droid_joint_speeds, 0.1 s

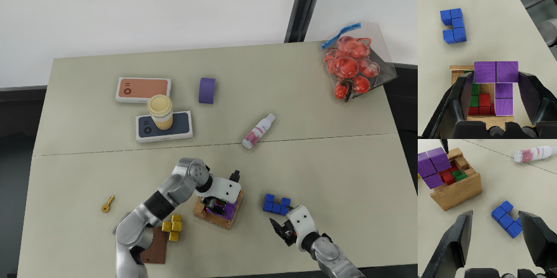R joints -26 -107 54 -29 85 -7 8, 277 -172 120, 68 53 -51, 60 -80 -2, 49. L joints -86 29 -59 29 -23 21 -82, 299 -36 129, -24 -54 -80, -92 38 2, 47. Camera 48 -8 1058, 43 3 -90, 3 -100 -2

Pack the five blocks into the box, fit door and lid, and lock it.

[0.01, -0.02, -0.03, -0.01, 0.02, 0.01, 0.00, 0.38, -0.38, 0.05, -0.67, -0.06, -0.41, 0.01, 0.29, 0.58]
